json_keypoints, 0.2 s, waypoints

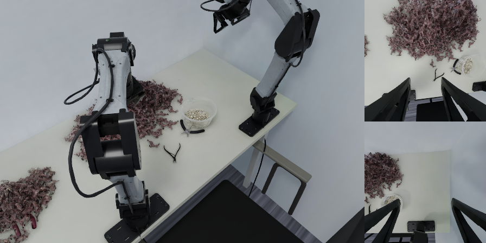R 272 -359 296, 45 1 -89, -3 -100 -2, 98. L 224 158 226, 25 -10 -96, -4 -99 10, 59. Camera -336 447 787, 50 -48 -72, -69 -73 0
{"right": {"points": [218.2, -359.3, 403.4, 273.3, -299.6, 297.2, 270.1, -417.8, 294.9]}, "left": {"points": [193.7, 170.7, 341.0, 222.2, 118.8, 229.4, 225.4, 197.5, 221.7]}}

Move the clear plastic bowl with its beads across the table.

{"left": {"points": [187.2, 134.1, 324.6, 215.5, 84.6, 212.5, 216.4, 159.4, 204.9]}}
